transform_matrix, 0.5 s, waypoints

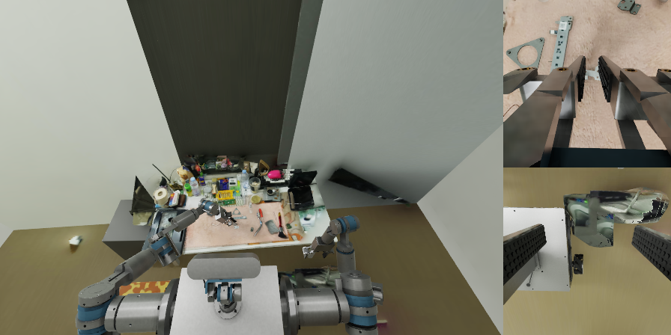R 288 -410 223, 2 1 -100, 0 -100 -1, 92. L 588 25 42, 14 -46 -88, -98 -21 -4, 16. Camera -109 -45 1377, 67 -3 -74, -3 -100 2
right matrix: 1.000 -0.002 0.017 0.288 -0.002 -1.000 0.009 -0.410 0.017 -0.009 -1.000 0.223; gripper: 0.092
left matrix: 0.164 -0.977 0.137 0.588 -0.864 -0.209 -0.458 0.025 0.476 -0.043 -0.878 0.042; gripper: 0.016

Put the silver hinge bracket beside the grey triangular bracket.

right matrix: 1.000 -0.001 0.019 0.288 -0.002 -1.000 0.009 -0.410 0.019 -0.009 -1.000 0.223
left matrix: 0.168 -0.977 0.130 0.587 -0.864 -0.209 -0.457 0.025 0.474 -0.036 -0.880 0.042; gripper: 0.000
